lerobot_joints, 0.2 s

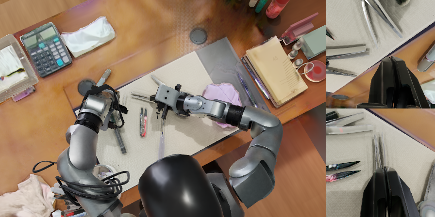R joints -41 -46 50 -2 47 16 5, 316 -46 23, 58 62 -53, 73 -68 -1, 0. L joints -114 33 -124 29 67 -39 9, 363 58 53, 27 -23 -93, 72 69 5, 0. Camera 107 15 944, 18 -8 -98, -42 -91 0
{"right_j1.pos": -41.3, "right_j2.pos": -46.0, "right_j3.pos": 50.1, "right_j4.pos": -1.9, "right_j5.pos": 47.5, "right_j6.pos": 15.7, "right_j7.pos": 4.8, "right_grip.pos": 0, "left_j1.pos": -114.0, "left_j2.pos": 33.3, "left_j3.pos": -123.6, "left_j4.pos": 28.7, "left_j5.pos": 67.3, "left_j6.pos": -38.7, "left_j7.pos": 8.9, "left_grip.pos": 0}

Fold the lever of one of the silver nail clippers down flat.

{"right_j1.pos": -40.8, "right_j2.pos": -46.0, "right_j3.pos": 50.8, "right_j4.pos": -1.7, "right_j5.pos": 47.5, "right_j6.pos": 16.4, "right_j7.pos": 4.7, "right_grip.pos": 0, "left_j1.pos": -112.7, "left_j2.pos": 26.3, "left_j3.pos": -124.7, "left_j4.pos": 35.7, "left_j5.pos": 72.6, "left_j6.pos": -36.7, "left_j7.pos": 16.2, "left_grip.pos": 0}
